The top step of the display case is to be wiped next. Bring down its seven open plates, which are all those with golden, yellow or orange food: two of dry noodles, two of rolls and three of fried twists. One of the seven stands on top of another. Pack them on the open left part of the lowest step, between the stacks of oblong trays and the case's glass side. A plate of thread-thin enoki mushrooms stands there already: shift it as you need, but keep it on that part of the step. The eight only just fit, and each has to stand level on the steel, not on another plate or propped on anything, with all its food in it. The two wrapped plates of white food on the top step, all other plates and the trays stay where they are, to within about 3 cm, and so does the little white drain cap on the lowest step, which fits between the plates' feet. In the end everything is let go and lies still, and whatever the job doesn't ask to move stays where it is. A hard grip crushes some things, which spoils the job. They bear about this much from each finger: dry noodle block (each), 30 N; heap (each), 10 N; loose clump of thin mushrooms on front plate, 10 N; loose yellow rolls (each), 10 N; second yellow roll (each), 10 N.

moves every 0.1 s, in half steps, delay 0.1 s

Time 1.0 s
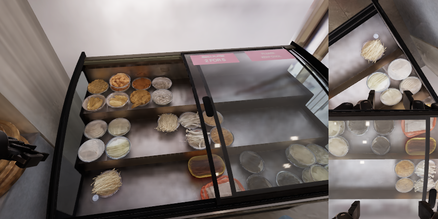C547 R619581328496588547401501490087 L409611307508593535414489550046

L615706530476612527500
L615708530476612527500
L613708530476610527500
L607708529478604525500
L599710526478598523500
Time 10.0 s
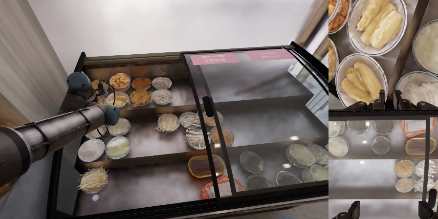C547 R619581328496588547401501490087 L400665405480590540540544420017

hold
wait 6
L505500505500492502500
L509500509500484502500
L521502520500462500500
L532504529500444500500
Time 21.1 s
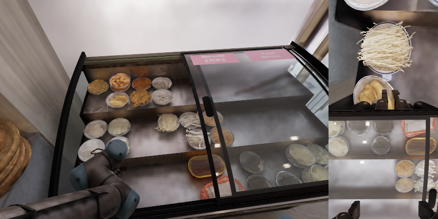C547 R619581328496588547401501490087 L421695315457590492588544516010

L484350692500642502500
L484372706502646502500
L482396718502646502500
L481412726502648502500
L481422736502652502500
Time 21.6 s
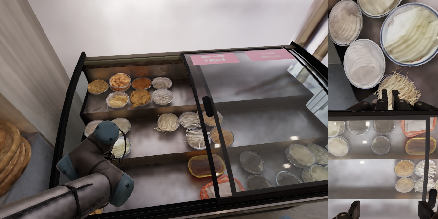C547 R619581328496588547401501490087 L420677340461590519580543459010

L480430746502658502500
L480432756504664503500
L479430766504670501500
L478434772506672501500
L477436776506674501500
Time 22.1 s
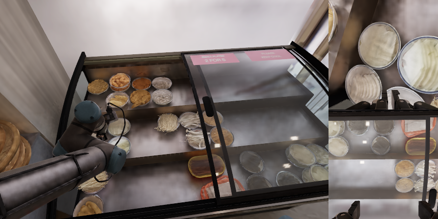C547 R619581328496588547401501490087 L418668373485591539533542415010

L480454758506660501500
L483474738508644499500
L486494690506612499500
L492512640506580499500
L495516584504546501500
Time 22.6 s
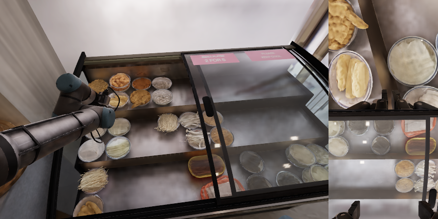C547 R619581328496588547401501490087 L417663403511590541478543413010

L499514544502524500500
L499510520502510500500
L501506508
L500504502
hold
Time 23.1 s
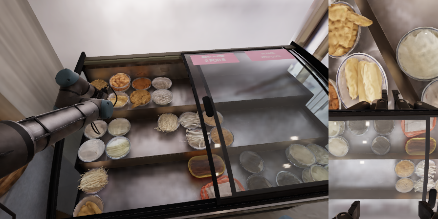C547 R619581328496588547401501490087 L416665411517590541465544418010

hold
hold
hold
L502510502498500500507
L503518507498500500507
L506534513498500500507
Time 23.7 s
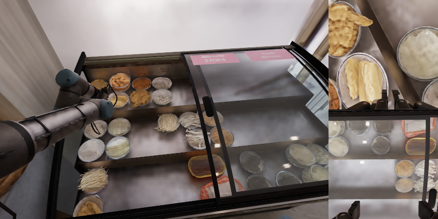C547 R619581328496588547401501490087 L416666411518589541465545418010

L509546522500500500507
L510550524
L512552524
L511544522
L509538520
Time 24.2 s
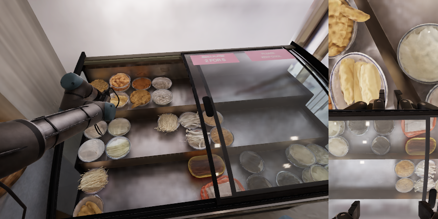C547 R619581328496588547401501490087 L417673414518590541465544418017

L506526513
L505516509
L503508507
L503502505
hold
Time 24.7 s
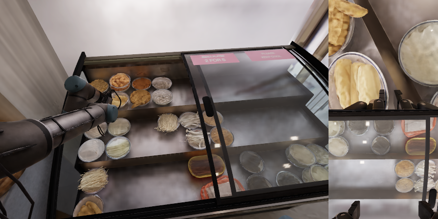C547 R619581328496588547401501490087 L418676416518590541465544418017

hold
hold
hold
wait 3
L498500498500500500483
L498498498500500500483
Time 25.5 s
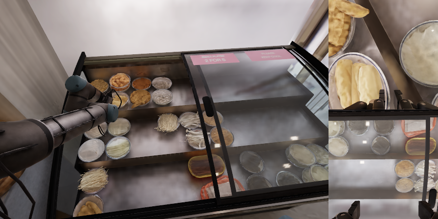C547 R619581328496588547401501490087 L418676416518590541465544418017

L498498498500500500483
L498498500
L499482494500500500493
L500468488500500500493
L501458484500500500493
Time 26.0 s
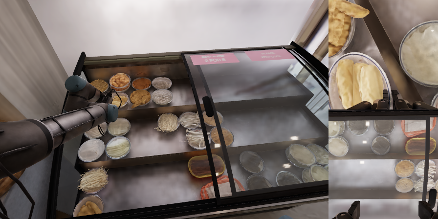C547 R619581328496588547401501490087 L418675415518590541465544418007

L502450484
L502460488
L503472492
L503484496
L502492498
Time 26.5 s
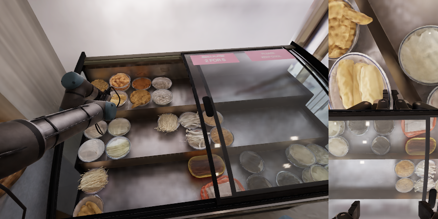C547 R619581328496588547401501490087 L418670413518590541465544418007

L502496500
hold
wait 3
L504504488500494500493
L510504477500486500493
L526506439500464500493
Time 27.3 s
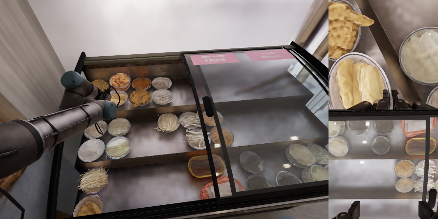C547 R619581328496588547401501490087 L419669413517590541466544417007

L541506407500446500493
L562508366500418500493
L577512334500396500493
L588512313502378500493
L593514304502366500493
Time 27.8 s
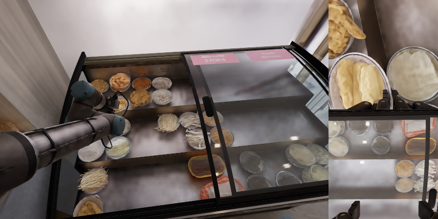C547 R619581328496588547401501490087 L427671395501590543499543410007

L593514304504362501493
L593514306504358501493
L591514310504352503493
L590514312502348502493
L584514313502342502493
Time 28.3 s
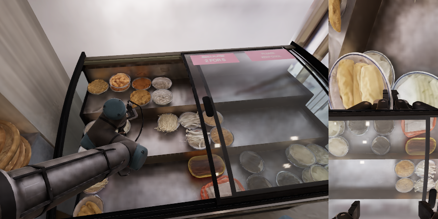C547 R619581328496588547401501490087 L439673372477590536549543424007

L580516312501336504493
L572516311501330504493
L566514312501326506493
L554526308501324506493
L546536309501322506493
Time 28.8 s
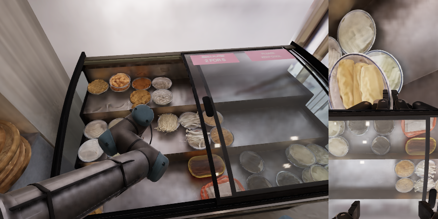C547 R619581328496588547401501490087 L449676350460591513586542470007

L533570313501332508493
L524600320499342508493
L516632347499374506493
L507654376497406506493
L506660400497442504493
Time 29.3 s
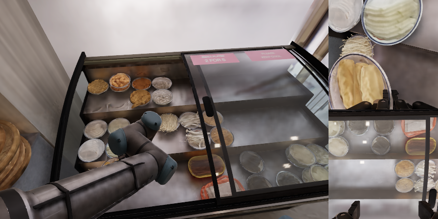C547 R619581328496588547401501490087 L454689324462590479579544543007

L505660416498468502493
L506642412500484502493
L507624404500492502493
L506610408
L505602416
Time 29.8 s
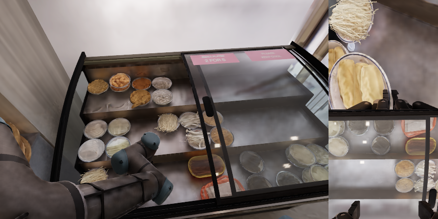C547 R619581328496588547401501490087 L455709312464590474572544553007

L504594438
L501590458
L500574476
L498560486
L497540491
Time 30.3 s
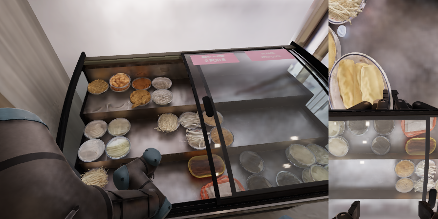C547 R619581328496588547401501490087 L456722304464590474572545554007

L497526493
L497514495
L496508497
L496506497
L497504495
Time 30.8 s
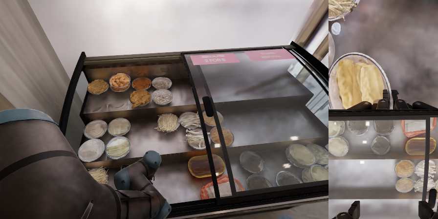C547 R619581328496588547401501490087 L456726303464590474572544554007

L497504495
L497504495
L497504495
L497504495
L497504495
L497504495
L497504495
L497504495
L498504498498500500514
L498504498498500500506
L504492503498500500506
L509478506498500500506
L517438519500506500500
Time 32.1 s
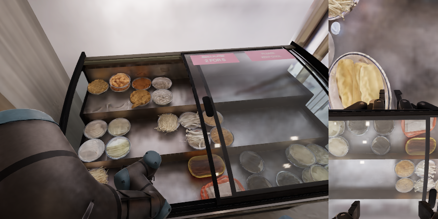C547 R619581328496588547401501490087 L456726303464589473572545554015

L526400530500512500500
L528356553500526500500
L529322571500540500500
L529306600500554500500
L529300622500564500500
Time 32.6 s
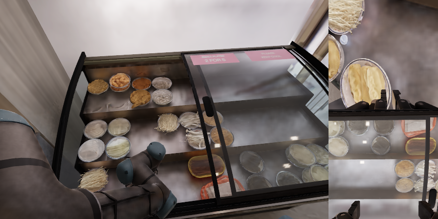C547 R619581328496588547401501490087 L460708310461589478578545545013

L529312650500572500500
L530324671500578500500
L528348693500582500500
L528368711500586500500
L527392725500588502500
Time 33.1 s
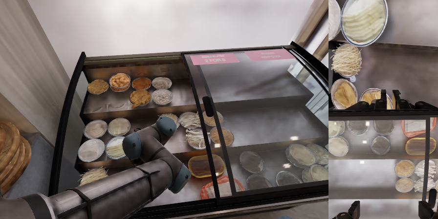C547 R619581328496588547401501490087 L465681335456590495589544511013

L526412733500588502500
L525426739500588502500
L525434743500588502500
L526440745500590502500
L526442745500590502500
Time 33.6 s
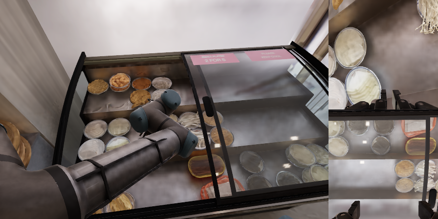C547 R619581328496588547401501490087 L470669370459590515585544470013

L525448741500588502500
L522452736500584502500
L514474709500572502500
L505496685502562500500
L499514635500544500500
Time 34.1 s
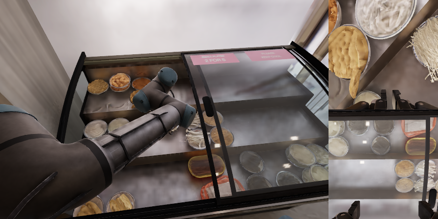C547 R619581328496588547401501490087 L474662402467590530566544440013

L493528596500528500500
L493526558500516500500
L493520531500508500500
L496514515
L497508508
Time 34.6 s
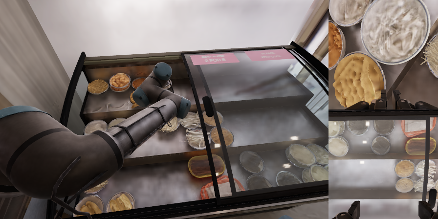C547 R619581328496588547401501490087 L473665416472590535557544431013

L497506504
L498504502
L498504502
hold
hold
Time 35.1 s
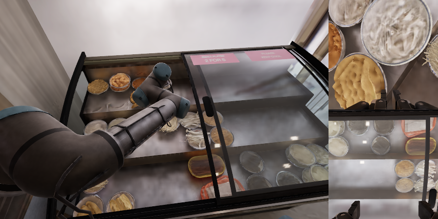C547 R619581328496588547401501490087 L473666417472590535556544430013

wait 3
L497508504
L494516509
L489530517
L484542524
L482548524
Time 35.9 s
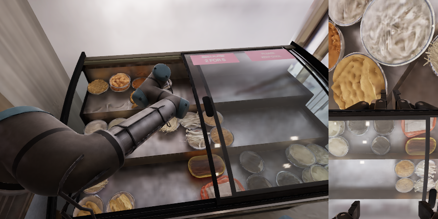C547 R619581328496588547401501490087 L472668418472590535556544430013

L482550524
L485546520
L487540516
L492528511
L495518507
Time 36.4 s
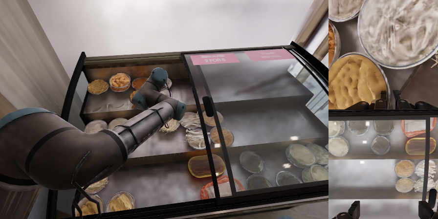C547 R619581328496588547401501490087 L470675421472590535556544430013

L497510504
L498506502
L500502502
hold
hold
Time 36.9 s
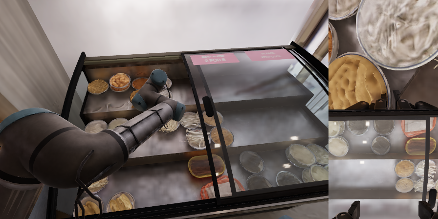C547 R619581328496588547401501490087 L469676422472590535556544430013

hold
hold
L500498498500500500486
L500498498500500500486
L500496498500500500486
L500496498
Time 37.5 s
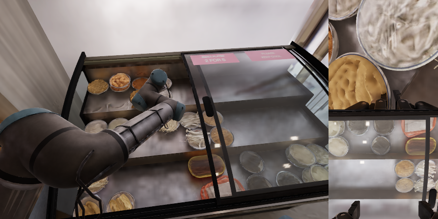C547 R619581328496588547401501490087 L469676422472590535556544430007

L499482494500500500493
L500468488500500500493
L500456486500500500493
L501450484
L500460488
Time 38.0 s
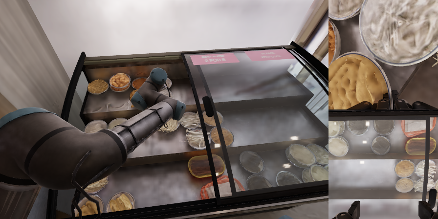C547 R619581328496588547401501490087 L469673421472590534556544430007

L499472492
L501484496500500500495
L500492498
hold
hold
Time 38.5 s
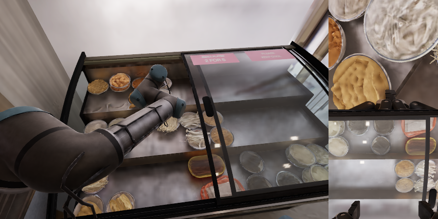C547 R619581328496588547401501490087 L469669419472590534556544430000

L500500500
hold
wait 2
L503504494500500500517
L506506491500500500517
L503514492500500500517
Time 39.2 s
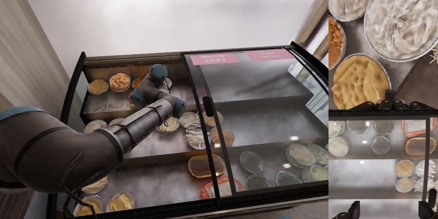C547 R619581328496588547401501490087 L469669419472590534556544430000

L498520498500500500516
L493528505
L490538513
L488542514
L486542514
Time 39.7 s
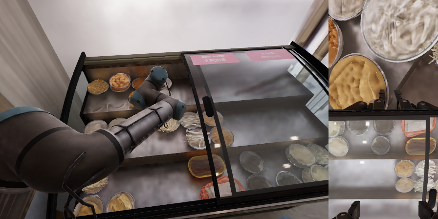C547 R619581328496588547401501490087 L469672419472590534556544430017

L490530511
L493522507
L495514503
L497508504
L498506502
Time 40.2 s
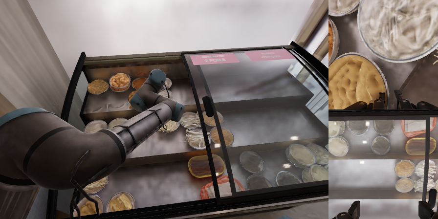C547 R619581328496588547401501490087 L468676421472590534556544430017

hold
hold
hold
hold
hold
L500496500502500500483
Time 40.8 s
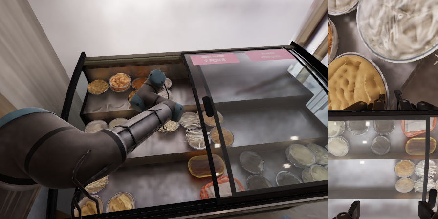C547 R619581328496588547401501490087 L468677421472590534556544430017

L500496500502500500483
L500496500502500500483
L500494498
L503480494500500500495
L504466488500500500495
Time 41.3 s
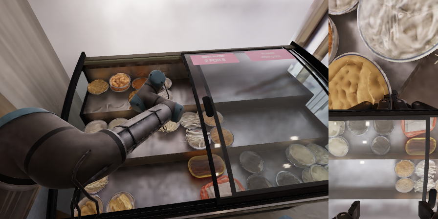C547 R619581328496588547401501490087 L467676421472590535556545430005

L504456485500500500495
L503452482
L502462486
L502474490
L501486494
